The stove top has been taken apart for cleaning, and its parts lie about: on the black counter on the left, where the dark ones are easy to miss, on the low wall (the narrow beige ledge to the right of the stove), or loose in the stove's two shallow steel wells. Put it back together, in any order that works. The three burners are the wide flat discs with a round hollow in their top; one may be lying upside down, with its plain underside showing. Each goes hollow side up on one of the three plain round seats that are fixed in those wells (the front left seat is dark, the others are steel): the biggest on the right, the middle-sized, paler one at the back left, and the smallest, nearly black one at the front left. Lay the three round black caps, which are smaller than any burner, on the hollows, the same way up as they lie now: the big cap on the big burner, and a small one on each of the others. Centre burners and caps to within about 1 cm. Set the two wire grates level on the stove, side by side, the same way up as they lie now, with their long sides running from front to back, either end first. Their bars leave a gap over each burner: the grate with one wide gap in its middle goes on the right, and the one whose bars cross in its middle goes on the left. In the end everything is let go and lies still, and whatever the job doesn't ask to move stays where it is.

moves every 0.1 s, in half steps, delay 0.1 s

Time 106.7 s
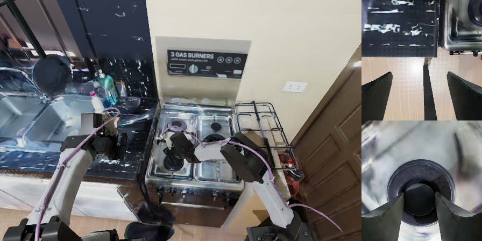C548 R481715380448571547568502574044 L430662349506583555600499491075

R498498500
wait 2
R498498500500500498540
R498498500500500498540
R498500500500500500530
R504504498498500498505
R506506499
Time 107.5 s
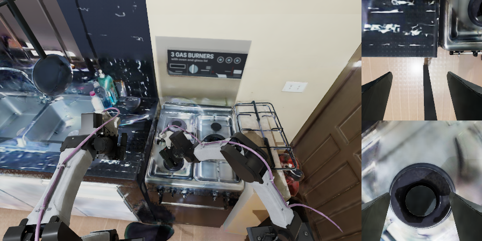C548 R480714380447570547568502574086 L430662349506583555600499491075

R506506499
R506506499
R506506499
R509474495
R509442495
R515398506502504502500
R516348522509506509500
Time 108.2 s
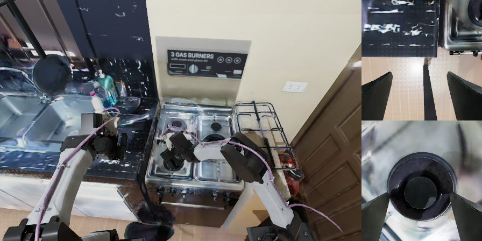C548 R483716377451576543568502574086 L430662349506583555600499491075

R541354563512514514500
R573384601514524514500
R610432622509532507500
R627466620504534502500
R619468615506532503500
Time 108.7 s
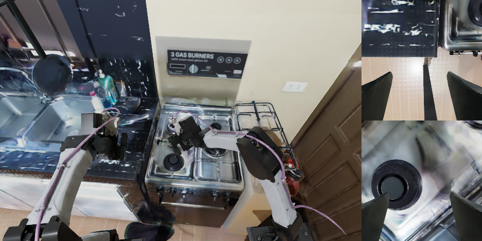C548 R496701391455573551576502565086 L430662349506583555600499491075

R611468614505530505500
R612478612504530502500
R616494608502530500500
R618506607498530500500
R620510605498530498500
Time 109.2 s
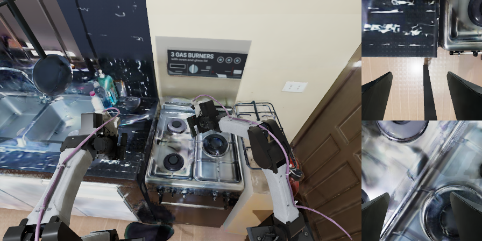C548 R519696415466571562589502546086 L430662349506583555600499491075

R616504604500530500500
R615500602502528500500
R600516590502526500500
R588534577500524500500
R559556545498516500500
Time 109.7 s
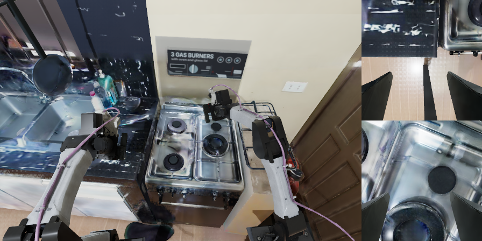C548 R541697437478570568596502529086 L430662349506583555600499491075

R540570523496512500500
R521558511498508500500
R515544506500508500500
R516524504500508500500
R516518500498506500500
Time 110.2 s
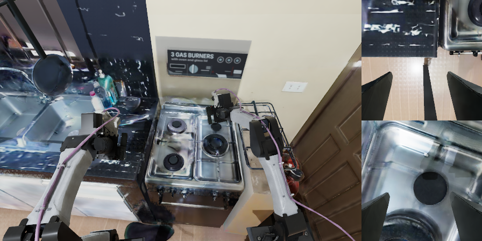C548 R545707442480570568597502526086 L430662349506583555600498491075

R517518496496506500500
R517518496496506500500
R519518496498508500500
R519518496498508500500
R519518496496506500500
R519522492494506499500
R519520492494506499500
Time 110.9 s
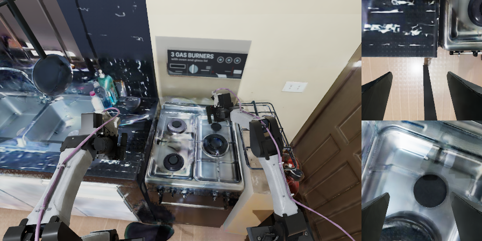C548 R545707442480570569597502526086 L430662349506583555600498491075

R519520492494508497500
R519520492494508497500
R519520492494508499500
R517520492494506499500
R517520492494506499500
R517520492494506499500
R517520492494506499500
R519520492496506500500
R519520492494508499500
R519522492494508497500
R519520492494508497500
R517520492494506499500
R517520492494506499500
R517520492494506499500
R519520492496506500500
R519520492496506500500
R524546499494508497500
R532570506494508497500
R531586508494508497500
R531578508496506500500
R525550511
R519530510
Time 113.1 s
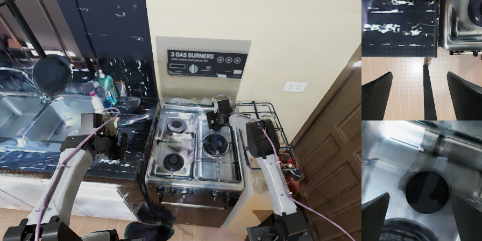C548 R548721442482572567597502524086 L430662349506583555600498491075

R515516508
R515510506
R516508504
R516506504
R516506504
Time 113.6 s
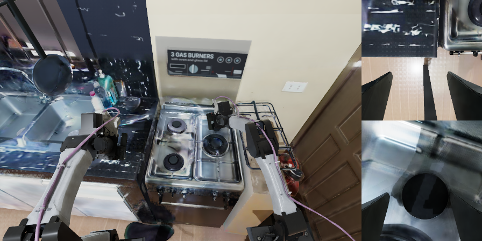C548 R548723443482572567597502524086 L430662349506583555600498491075

R516504504
R516504504
R516504504
R516506504
R516506504
R514506502
R510506501
R508506501
R508506501
R510506501
R510506501
R508506501
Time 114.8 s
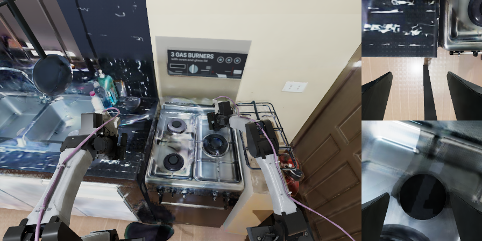C548 R549723443482571568597502523086 L430662349506583555600498491075

R508504501
R508504501
R508504501
R508504501
R508504501
R506504499
R504504498
R502506498
R502506498
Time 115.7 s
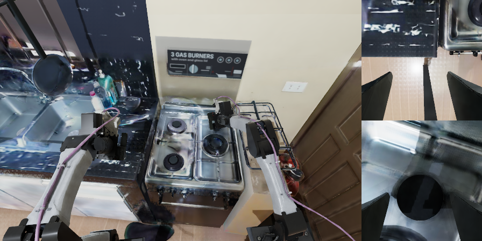C548 R549723443482571568597502523086 L430662349506583555600498491075

R502504498500502500469
R502502498500502500469
R502502496500502500483
R502504496498502500491
R502504496498502500491
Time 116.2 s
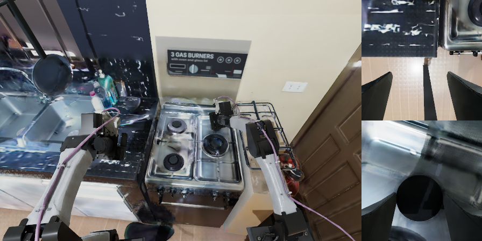C548 R549723444482571568597502523065 L430662349506583555600498491075

R502504496498502500491
R500472504504502500490
R499442512510502501490
R499400512512502501490
R499356510514502504490
R495320489514500504490
R493290477518498504490
R486326428512494501490
R477382385506490501490
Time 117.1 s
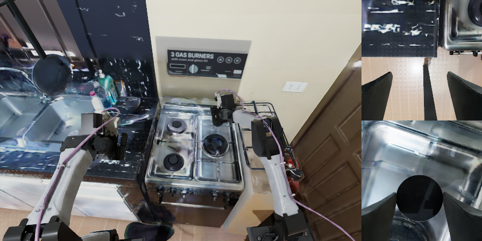C548 R550702439482569570597502523065 L430662349506583555600498491075

R473440356500486500490
R464468349496482498490
R463486367498484500490
R469492392502486500490
R478506431506490501490
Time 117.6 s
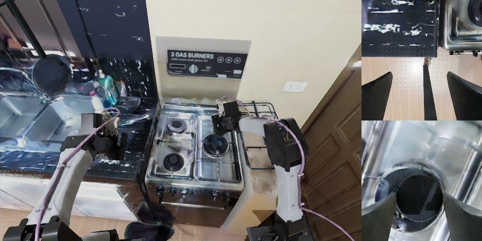C548 R547701414478573565596502529065 L430662349506583555600498491075

R485522454504492500490
R489518475504494500490
R490516483
R490508485
R490510481
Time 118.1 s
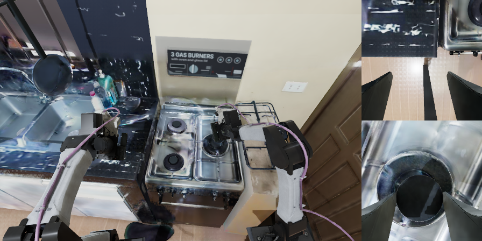C548 R546705409476570567595502531065 L430662349506583555600498491075

R490510479
R490508481
R490508483
R490508483
R490508483
R490508483
R490508483
R492504485
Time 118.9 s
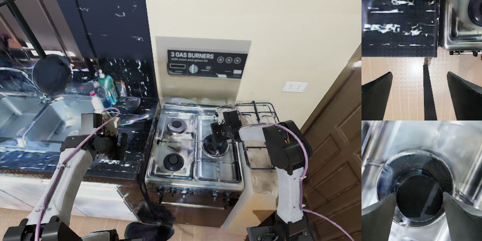C548 R546706408476571566595502532065 L430662349506583555600498491075

R493500491
R496494498
R498494500
R498494500
R498494500
R498494500
R498494500
R498494500
R498494500
R498494500
R500492500
R500492500
R500492502
R500492502
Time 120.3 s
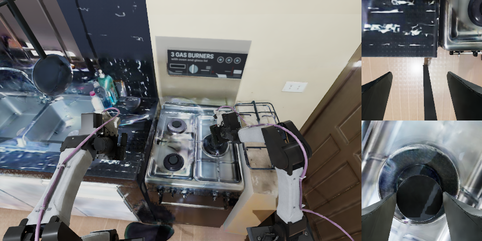C548 R545707406475572565594502533065 L430662349506583555600498491075

R500490502
R493508509
R486526514500502500490
R486540512
R491552511494502497490
R496536516
R497522522
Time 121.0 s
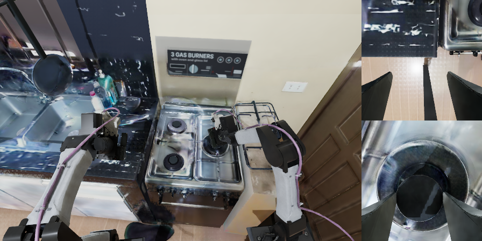C548 R543715405475574562594502535065 L430662349506583555600498491075

R497506524504504502490
R499500522
R500500518
R500500520
R500500518
R500500518
R500500518
R500500518
R500500518
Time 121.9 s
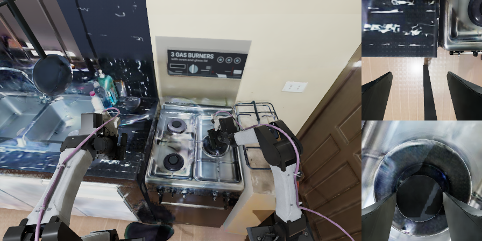C548 R543716406475573563594502535065 L430662349506583555600498491075

R500500516
R503500510
R503500506
R504500504
R504500504
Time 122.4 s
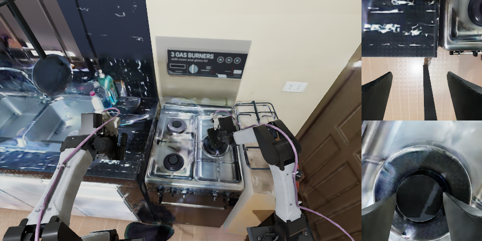C548 R542716408475573564594503534065 L430662349506583555600498491075

R505498505
R505500505
R504500502
R504498502
R504500502
R504500502
R504498502
R504500502
R504500502
R504500502
R504500502
R504498502500502498522
R502498502500502498522
R502500500500502500516
R504502498
R504502498
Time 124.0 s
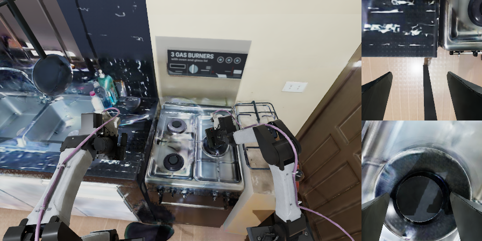C548 R542715408474572564594503534086 L430662349506583555600498491075

R504502498
R504470496
R505438495
R502394496
R499346508510500503500
R496316520518500504500
R498316516518500504500
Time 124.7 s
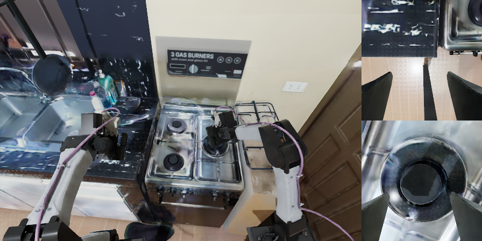C548 R543703406476576560594503534086 L430662349506583555600498491075

R532344504522506503500
R565366494526510503500
R615408481532518500500
R655454470536522498500
R672490458533524494500
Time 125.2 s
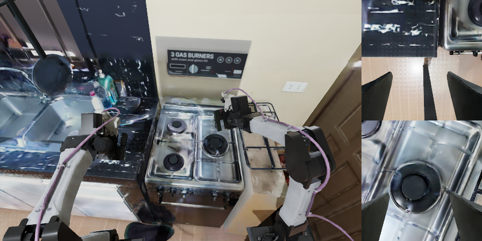C548 R552678408477562575596502528086 L430662349506583555600498491075

R673506452529524493500
R663502453531522494500
R653496454533518494500
R632498453529514495500
R616502453525510495500
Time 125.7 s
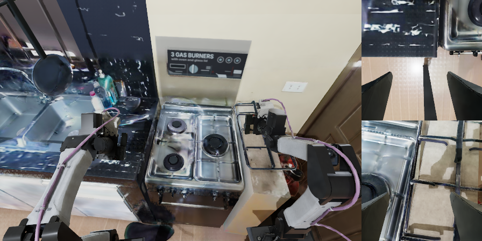C548 R589675404496539592600496505086 L430662349506583555600498491075

R581520459517506496500
R559534463512502497500
R526548471
R507568473492496499500
R495558475490494499500
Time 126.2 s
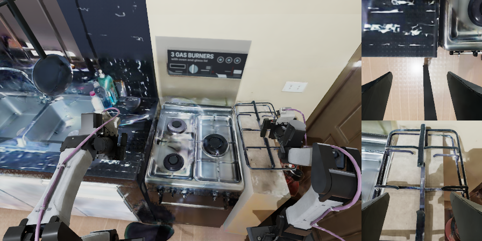C548 R606677400504524597600495497086 L430662349506583555600498491075

R495538477492496499500
R496526479494496497500
R498524480494498497500
R499524478492498499500
R499526478492498499500
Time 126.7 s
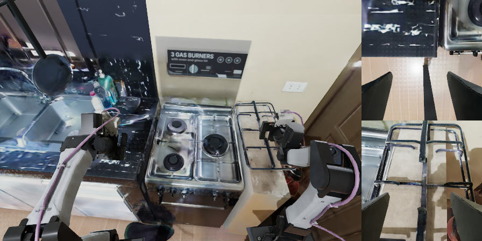C548 R605678400503524597600496498086 L430662349506583555600498491075

R499526478492498499500
R499526478492498499500
R499526478492498499500
R499526478492498499500
R499526478492498497500
R498518482494498497500
R499508490
R499504492
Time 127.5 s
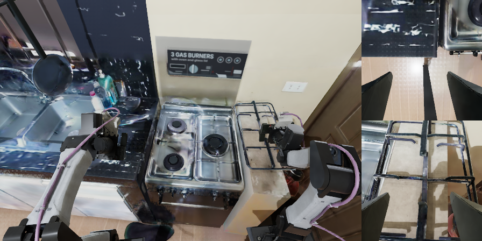C548 R605681399502526597600495499086 L430662349506583555600498491075

R499504492
R499504492
R499504492
R499506492
R501502494
R500498496
R500496498
